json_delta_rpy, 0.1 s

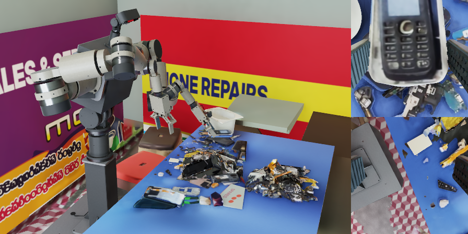R 309 -51 154, 9 19 -98, 90 -43 0, 75. L 458 243 52, 53 21 -82, 36 -93 -1, 64. Camera 932 -1612 833, -32 88 -34, 94 35 0

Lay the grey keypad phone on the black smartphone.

{"left": {"position": {"x": 0.4, "y": 0.3, "z": -0.2}, "grip": 0.65}}
